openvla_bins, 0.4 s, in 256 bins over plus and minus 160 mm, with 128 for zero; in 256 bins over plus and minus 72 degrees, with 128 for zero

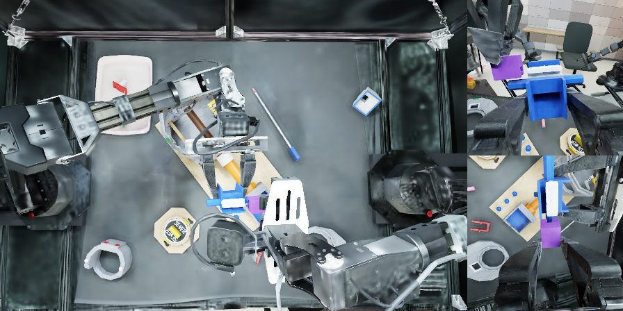R 54 89 525, -24 -18 95, 2 -98 -18, 23. L -8 75 568, 5 100 -8, -98 3 -20, 40. Camera 846, 2 -10 -99

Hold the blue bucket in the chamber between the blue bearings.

124 127 127 126 129 129 0 128 128 128 128 128 128 0
